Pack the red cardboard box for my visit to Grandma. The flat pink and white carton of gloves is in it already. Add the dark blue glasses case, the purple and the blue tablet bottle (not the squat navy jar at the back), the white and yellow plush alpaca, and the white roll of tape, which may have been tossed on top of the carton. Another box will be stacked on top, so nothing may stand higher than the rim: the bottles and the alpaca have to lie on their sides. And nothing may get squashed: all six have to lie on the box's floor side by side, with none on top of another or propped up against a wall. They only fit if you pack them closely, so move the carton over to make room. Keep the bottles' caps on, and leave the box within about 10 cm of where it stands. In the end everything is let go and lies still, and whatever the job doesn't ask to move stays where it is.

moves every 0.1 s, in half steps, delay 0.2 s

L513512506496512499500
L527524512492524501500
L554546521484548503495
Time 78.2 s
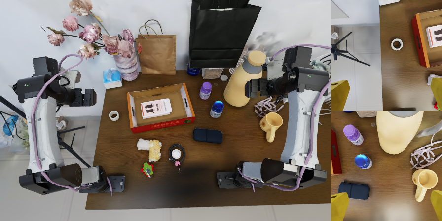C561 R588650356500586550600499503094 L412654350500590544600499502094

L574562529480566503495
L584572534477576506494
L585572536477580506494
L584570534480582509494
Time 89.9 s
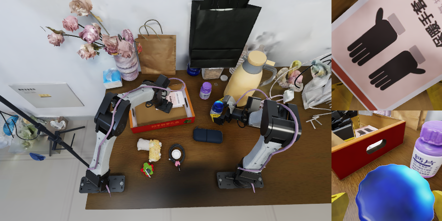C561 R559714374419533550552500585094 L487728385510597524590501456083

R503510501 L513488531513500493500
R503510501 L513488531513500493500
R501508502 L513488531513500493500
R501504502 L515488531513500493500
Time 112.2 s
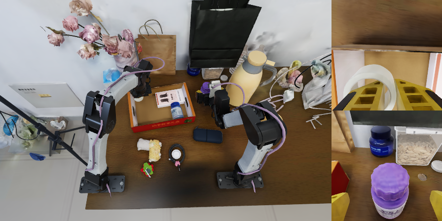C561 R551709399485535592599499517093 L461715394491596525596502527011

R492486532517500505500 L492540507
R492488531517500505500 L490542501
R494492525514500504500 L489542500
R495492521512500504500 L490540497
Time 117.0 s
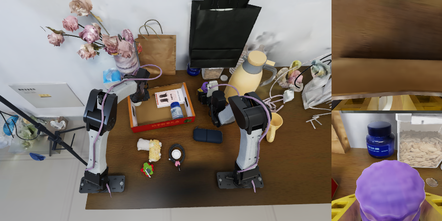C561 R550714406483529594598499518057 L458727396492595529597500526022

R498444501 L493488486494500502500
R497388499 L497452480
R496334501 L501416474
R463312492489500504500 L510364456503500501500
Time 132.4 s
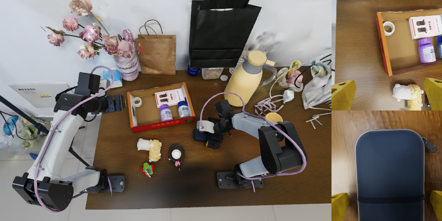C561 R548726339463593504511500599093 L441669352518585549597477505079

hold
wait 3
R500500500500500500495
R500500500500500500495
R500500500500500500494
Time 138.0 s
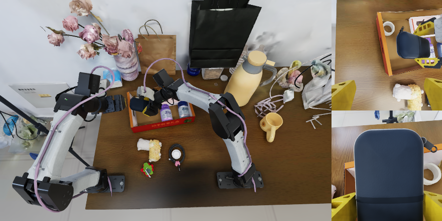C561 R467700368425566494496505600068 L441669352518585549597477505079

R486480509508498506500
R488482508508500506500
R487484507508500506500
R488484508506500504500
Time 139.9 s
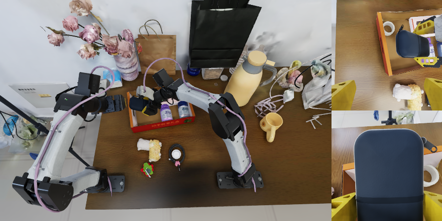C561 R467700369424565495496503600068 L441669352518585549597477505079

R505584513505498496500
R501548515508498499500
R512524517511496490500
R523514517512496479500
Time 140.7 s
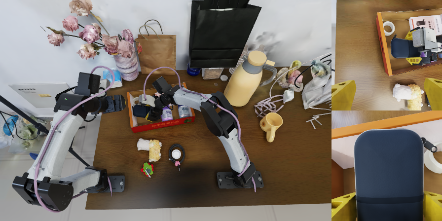C561 R470717369433574494495503600068 L441669352518585549597477505079

R524528502505500466500
R518528496503498467500
R515526495503498467500
R513522495504498469500
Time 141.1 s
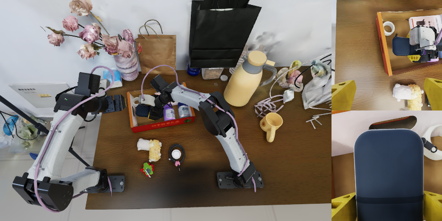C561 R473720371445584496496502600068 L441669352518585549597477505079

R516520497502498470500
R516518497502498470500
R513514500503498478500
R514510497503498484500
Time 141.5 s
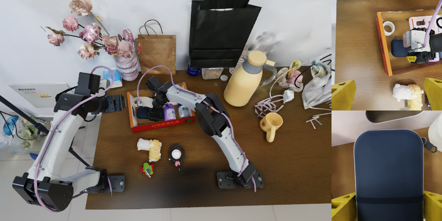C561 R473723371456590497496502600068 L441669352518585549597477505079

R511506496500498489500
R506502500502496493500
hold
hold
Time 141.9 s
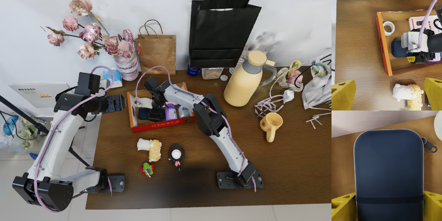C561 R475724371462593496497502600068 L441669352518585549597477505079

hold
hold
hold
hold
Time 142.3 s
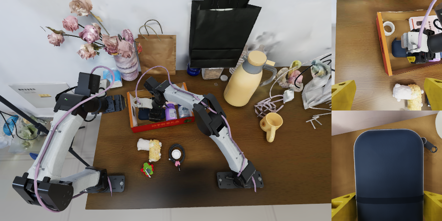C561 R475724371463593497496502600068 L441669352518585549597477505079

hold
hold
hold
hold
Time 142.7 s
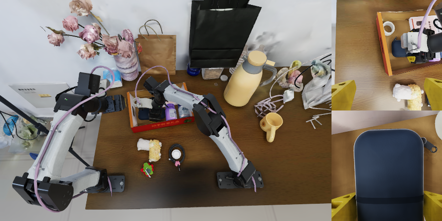C561 R475724371464593497495501600068 L441669352518585549597477505079

hold
R500502500
R500506500
R500506500500502500514
R500506500500502500513
R500506500500502500508
R501506497
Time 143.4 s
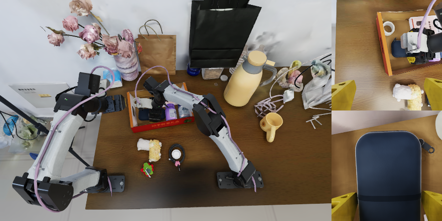C561 R475724371464593497495501600080 L441669352518585549597477505079

R501506497
R503508497
R503480497499502503500 L512506492494490502500
R505454496498502505500 L523514481489480504500
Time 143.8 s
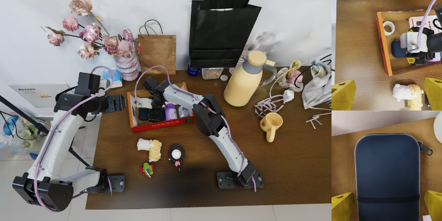C561 R474724371463593498494500600080 L441669352518585549597477505079

R504424499497502510500 L531522472483470506500
R501394504497502516500 L524528470479458507500
R498390507500500519500 L507526478479458507500
R495400521500502523500 L507526476479452507500
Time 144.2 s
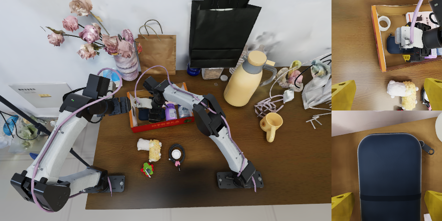C561 R474722370463593496494502600080 L448671348515588546597478511079

R495418540500504523500 L512522474479448507500
R491446554500512523495 L523520469477446508500
R490474561497518520495 L526520465477442506500
R486510556493524515494 L520522465476440504500
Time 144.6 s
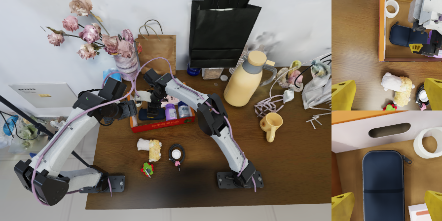C561 R471708376452588500496498600079 L454676344505593536594483530079

R480528558492530513494 L519522464476438504500
R481538555494530513494 L519522464475440502500
R480538558497530516494 L523522462475440502500
R488550549501524515494 L524524460475440500500
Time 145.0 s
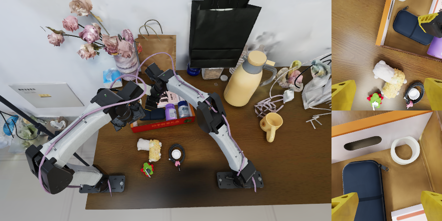C561 R469712383448586503506500600070 L461680338498597525584488553079

R492566539500518511494 L527524457474442499500
R500572525498512507494 L531530455473442497500
R501566521499508504494 L533534455475444494500
R503542516499506504494 L533542456474446492500
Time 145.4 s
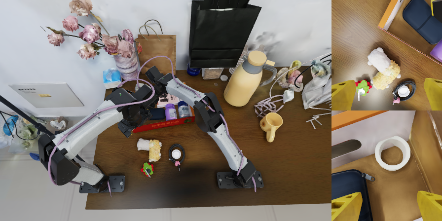C561 R467720388445583507514501599061 L467684333495599514568493573079

R508532510498504501494 L532548457474448492500
R510528505496504499494 L518542466480460497500
R513528502495504498494 L510546475483470500500
R513526502495504498494 L502544482488480502500
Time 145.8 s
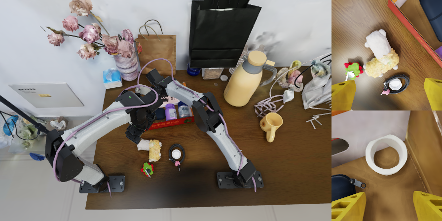C561 R466722389443582510515499599052 L473690328499600504549497587079

R513524502495504498494 L499546485489486504500
R513524502495504498494 L498542488491490505500
R513524502495504498494 L499536490493492505500
R513522502496504499494 L496530489493494505500
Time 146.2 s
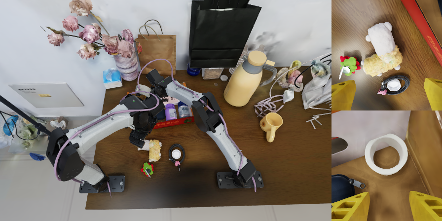C561 R466723389443582510515499599043 L474695327501600501543498590079

R513522502496504499494 L494528489491494505500
R513520502496504499494 L492526490492496507500
R515518499495504498494 L490528491492496507500
R515518499495504498494 L490528489493498509500
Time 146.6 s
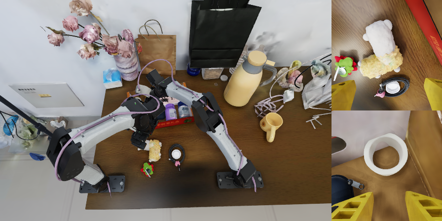C561 R466723390443581510515498599035 L475698327502600501541498591079

R513514500495504498494 L488524489493498509500
R509508501495504498494 L488516489493498509500
R509506501496504499494 L488514489493498509500
R509506501496504499494 L487512488491498510500
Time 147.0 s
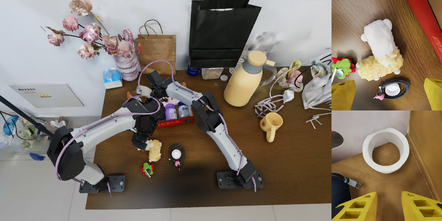C561 R466725389443582509516499599025 L475700327503600502541497591079

R508504504497504499494 L485512486491498510500
R508504504497502499494 L485512486491498510500
R508504504497502499494 L485512486491498510500
R506504504498502501494 L485512486491498510500
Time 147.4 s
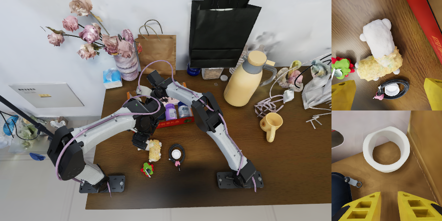C561 R467725389444582509516500599016 L475700327503600502541497591079

R506504504498502501495 L485512486491498510500
R506504504498502501495 L485510486491498510500
R506504504498502501495 L485512486491498510500
R506504504498502501495 L485510488493498509500
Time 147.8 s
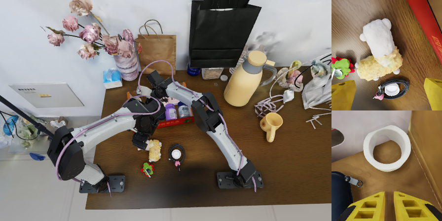C561 R467725389444582509516500599007 L476701327503600501541498591079

R506504504 L485508488493498509500
R506504504 L485508488493498509500
R503504503 L485508488493498509500
L485506488493498509500
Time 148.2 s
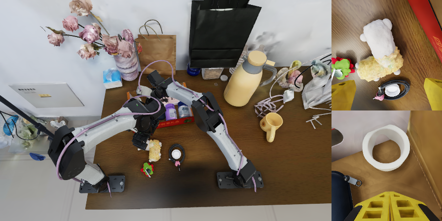C561 R467725389444582509516500599000 L475701327502600501541498591079

L485506488492498507500
R497504497 L488506489494498506500
R497502497 L490504491496498506500
R497502497 L488504491496498506500
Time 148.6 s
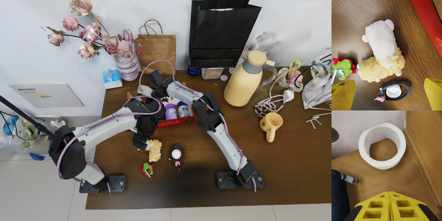C561 R468725390444582509517500599000 L475701327501600500541499591079

L488504491496498506500
L488504491496498506500
L490502491496500506500
L488504491496500506500
L488504491496500506500
L488502491496500506500
L491502493496500506500
L491502493496500506500
R502498489501498497500 L491502493496500506500
R505498477501494496500 L491502493496500506500
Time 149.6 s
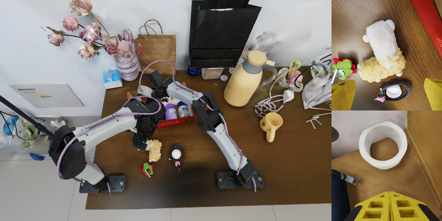C561 R468726390444582509517501599000 L475702327501600500540500592079

R511498458499488490500 L494522494496498506500
R512486445500480489500 L497538497
R516486431500474483500 L501566502499496503500
R516484424500470483500 L506576506
R515482433501474485500 L512566511503496497500
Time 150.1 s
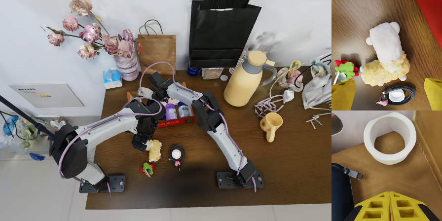C561 R469727386446584506512501599000 L473707325497600496539504592079

R517482441499476485500 L515554514506498494500
R517480447499478485500 L518546515508498493500
R518480454500478487500 L515542512506498494500
R518478454500480487500 L512538511505498496500
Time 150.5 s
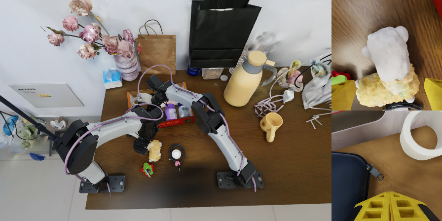C561 R469727379449586500502501600000 L473717325497600496538505592079

R516478456500482489500 L510530509505498496500
R515478459500484489500 L507524508
R514478461500486489500 L506520506
R515478463499488490500 L506520506
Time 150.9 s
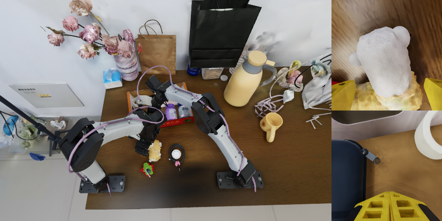C561 R470728376452588497495500600000 L474722326498600497538504592079

R514476461499488490500 L504522505
R515476459499488490500 L503522503
R516476461497488491500 L501516504
R515476463497490492500 L504508505
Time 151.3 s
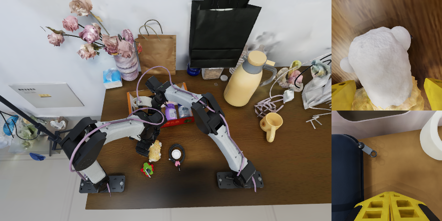C561 R471728375453588497492499600000 L474725326498600497538503593079

R511476466497492492500 L503504503
R512476468497494492500 L501504504
R510476469497494492500 L501504502
R510476469497494492500
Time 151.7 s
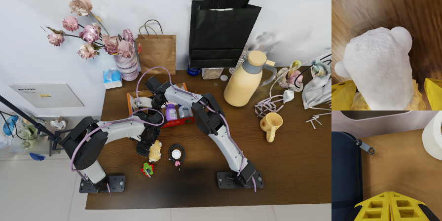C561 R471728374453588496491499600000 L475725326499600498538503593079

R510476469497494492500
R511476471497494492500
R511476471497494492500
R510478473496494495500
R510478480499496496500
R510480481
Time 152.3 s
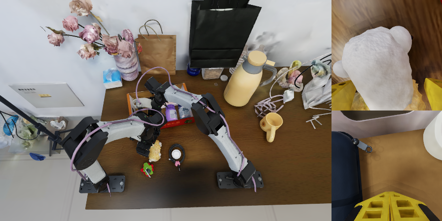C561 R471727373455589495490500599000 L475726326499600498538502593079

R509480484
R507480485
R506480487
R506480487
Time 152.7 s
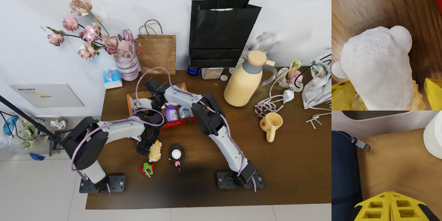C561 R471727372455589495490500599000 L475726326499600498538502593079

R506480487
R506480487
R506480487
R506482487
R503486490
R501494497
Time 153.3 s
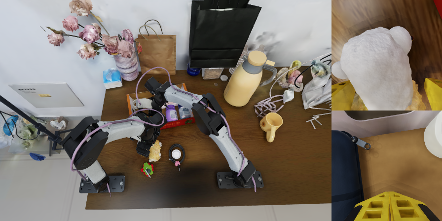C561 R472725371456590494489501599000 L475726326499600498538502593079

hold
R500502506
R500500506
R500500506
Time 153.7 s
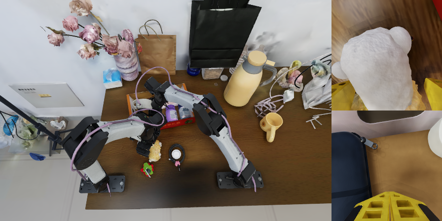C561 R472724370457590494488501599000 L475726326499600498538502593079

R500500506
R500500506
R500500506
R500500506
R499500504
R499500504 L500500500500500500495
R499500504 L500500500500500500495
R500500506 L500500500500500500494
R499502504 L500500500500500500494
R499502504 L500500500500500500494
R499500504 L500500500500500500494
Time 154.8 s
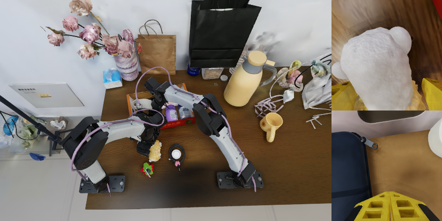C561 R472724370457590494488501599000 L475726326499600498538502593072

R499500504 L500500500500500500494
R499502504 L500500500500500500494
R499500504 L500500500500500500494
R499500504 L500500500500500500494
